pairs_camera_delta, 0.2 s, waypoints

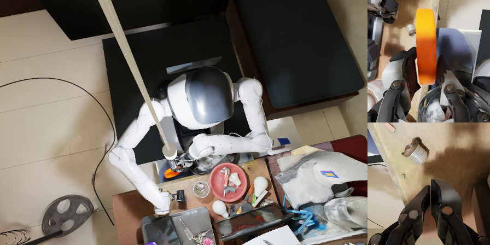R -116 460 1393, -2 23 97, 10 97 -23, 0. L -41 262 1309, -57 60 56, -37 -80 48, 20. Camera 1550, 0 -26 -97

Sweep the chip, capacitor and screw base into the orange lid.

R: position x=+1 y=+2 z=-1 rotation rx=-0.4 ry=-1.4 rz=-0.5 | L: position x=-25 y=+2 z=+38 rotation rx=-15.9 ry=+11.7 rz=+9.8 grip=-17
